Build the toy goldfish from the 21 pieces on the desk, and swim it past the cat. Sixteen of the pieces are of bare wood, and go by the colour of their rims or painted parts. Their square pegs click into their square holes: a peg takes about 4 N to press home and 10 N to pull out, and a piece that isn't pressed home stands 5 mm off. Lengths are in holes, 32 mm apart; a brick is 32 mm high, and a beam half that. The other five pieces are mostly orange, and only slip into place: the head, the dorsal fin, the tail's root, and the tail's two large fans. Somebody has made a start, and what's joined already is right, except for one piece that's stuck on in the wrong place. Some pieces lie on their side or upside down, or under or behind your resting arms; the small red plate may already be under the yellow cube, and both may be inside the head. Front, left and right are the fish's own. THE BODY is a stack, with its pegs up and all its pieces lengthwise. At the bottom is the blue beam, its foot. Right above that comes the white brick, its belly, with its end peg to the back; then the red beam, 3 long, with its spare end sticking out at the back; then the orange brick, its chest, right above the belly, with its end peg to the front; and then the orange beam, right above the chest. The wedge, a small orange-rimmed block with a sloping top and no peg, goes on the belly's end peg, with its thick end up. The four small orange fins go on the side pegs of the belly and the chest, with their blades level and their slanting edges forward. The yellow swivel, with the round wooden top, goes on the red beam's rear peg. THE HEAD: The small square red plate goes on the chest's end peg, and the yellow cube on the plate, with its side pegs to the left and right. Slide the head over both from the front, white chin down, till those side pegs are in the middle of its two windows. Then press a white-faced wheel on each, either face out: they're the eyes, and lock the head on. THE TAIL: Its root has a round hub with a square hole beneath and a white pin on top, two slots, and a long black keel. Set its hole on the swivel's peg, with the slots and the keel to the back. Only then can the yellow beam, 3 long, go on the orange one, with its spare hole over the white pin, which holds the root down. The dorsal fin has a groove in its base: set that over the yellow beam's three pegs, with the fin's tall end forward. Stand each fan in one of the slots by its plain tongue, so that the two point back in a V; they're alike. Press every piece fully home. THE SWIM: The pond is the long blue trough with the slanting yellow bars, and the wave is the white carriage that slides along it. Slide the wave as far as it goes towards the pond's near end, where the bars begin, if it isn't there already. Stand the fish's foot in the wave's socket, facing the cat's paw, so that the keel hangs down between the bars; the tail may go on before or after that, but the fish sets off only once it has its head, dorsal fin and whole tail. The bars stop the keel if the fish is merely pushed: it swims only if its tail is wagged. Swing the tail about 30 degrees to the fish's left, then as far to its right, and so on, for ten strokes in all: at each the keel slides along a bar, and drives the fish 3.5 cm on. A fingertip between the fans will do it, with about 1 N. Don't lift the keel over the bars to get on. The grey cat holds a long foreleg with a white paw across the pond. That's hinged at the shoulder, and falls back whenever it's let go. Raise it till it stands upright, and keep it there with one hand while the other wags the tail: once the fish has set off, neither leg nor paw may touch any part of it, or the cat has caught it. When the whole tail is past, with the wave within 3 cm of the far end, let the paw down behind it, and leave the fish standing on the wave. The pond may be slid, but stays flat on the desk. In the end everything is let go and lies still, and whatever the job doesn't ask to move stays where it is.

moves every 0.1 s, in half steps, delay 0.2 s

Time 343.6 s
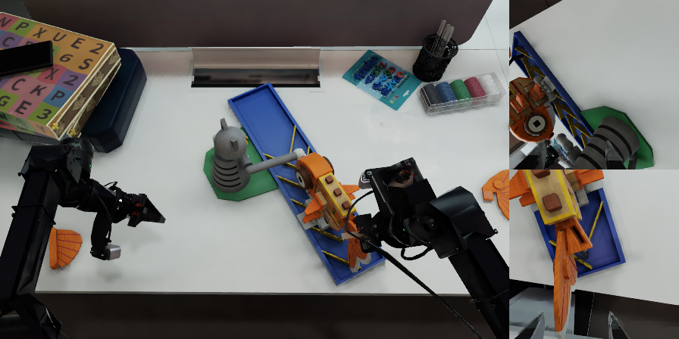C562 R553678315495596528599501513040 L450692327567574497431563534036

R536506517493512502500
R536510517495512502500
R549514524494516504500
R563518533492520504500
R535512521497512503500
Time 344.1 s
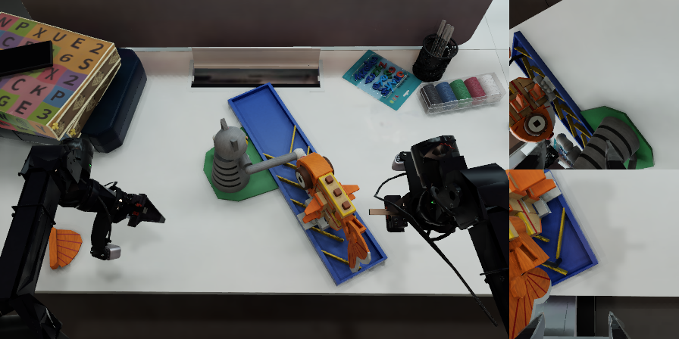C562 R566679321499597524600502497040 L450692327567574497431563534036

R535514521497512503500
R548518526496516505500
R564524534494520504500
R538514520497512503500
R536514519497512503500
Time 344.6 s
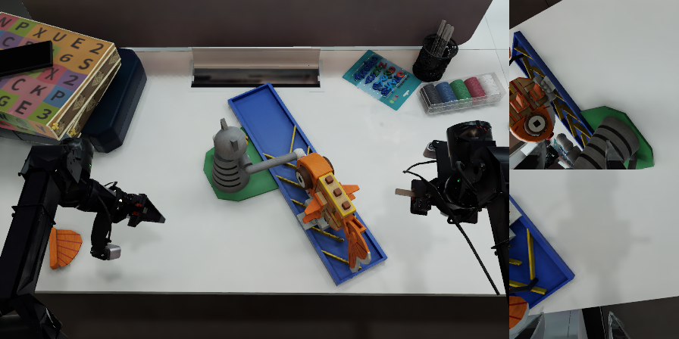C562 R579683328501598520598503481040 L450692327567574497431563534036

R548516526496516505500
R563524531494522504500
R538516520497512503500
R536514519499512504500
R548516526498516506500
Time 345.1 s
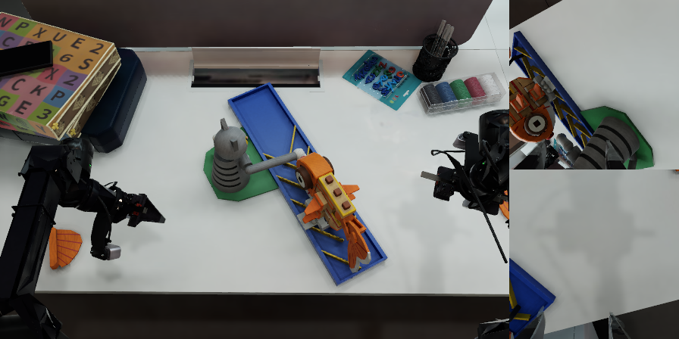C562 R592687334502599517594503467040 L450692327567574497431563534036

R563524531496522505500
R538518520497514503500
R536516519497514503500
R548516526496518505500
R563526527494524504500
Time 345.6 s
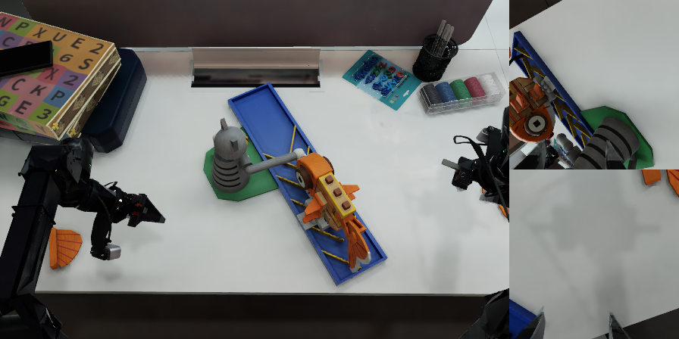C562 R603691340503599515590504456040 L450692327567574497431563534036

R536518513496516505500
R536518513496514505500
R548520521496518505500
R561530524494522504500
R536520511496516505500
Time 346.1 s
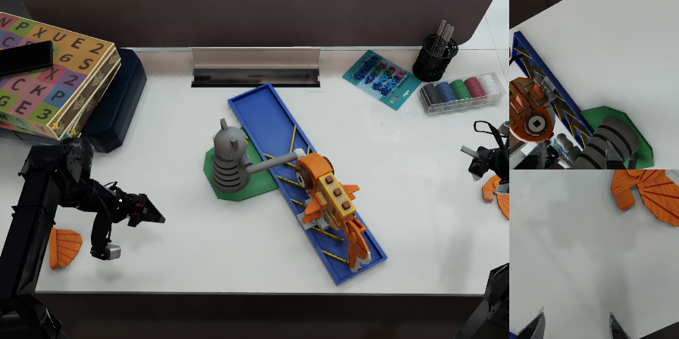C562 R613695346503599513584504446040 L450692327567574497431563534036

R535520510497514503500
R545526518497518503500
R558538523496522505500
R537526509496516505500
R526530511502512501500
